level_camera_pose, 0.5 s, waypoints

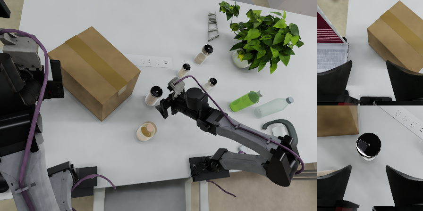R 244 743 311, -57 58 58, 71 -1 71, 87. L -185 537 251, -10 55 83, 99 0 12, 87. Camera 852, 27 90 35, 96 -28 0
R561686328443558558571499571087 L454634313490555583599500512087

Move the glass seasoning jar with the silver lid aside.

R553692336443559557571500571087
